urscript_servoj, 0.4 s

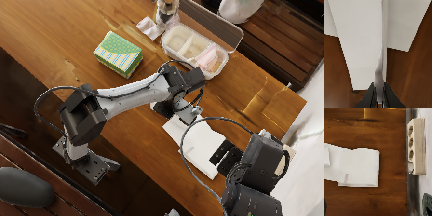R joints 15 79 98 -85 7 13, 277 -176 309, 43 0 -90, 1 -100 1, 98. L joints -24 111 86 -66 2 61, 321 81 87, -4 -2 -100, -100 -8 4, 8. Camera 125 -40 972, 20 15 -97, 61 -79 0
servoj([0.2681, 1.3745, 1.7131, -1.4776, 0.1193, 0.2289]) # right
rq_move(0) # right
servoj([-0.4184, 1.9306, 1.4924, -1.1577, 0.0262, 1.0632]) # left
rq_move(233) # left

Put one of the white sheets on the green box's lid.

servoj([-0.3762, 2.0533, 1.5658, -1.0935, -0.0037, 1.1323]) # left
rq_move(255) # left
